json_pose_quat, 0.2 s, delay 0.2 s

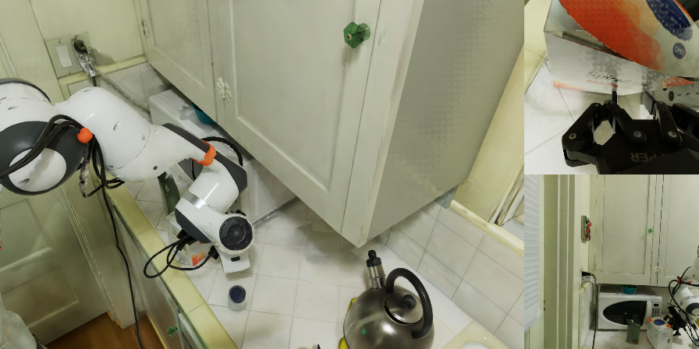R 526 -170 46, 50 45 -74, 86 -16 48, 46. Camera -120 -636 944, 67 36 -65, 47 -88 0
{"arm": {"position": [0.526, -0.170, 0.046], "rotation": [0.012, 0.672, 0.648, 0.358], "gripper": 0.046}}

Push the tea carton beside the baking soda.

{"arm": {"position": [0.524, -0.169, 0.051], "rotation": [0.010, 0.676, 0.646, 0.355]}}
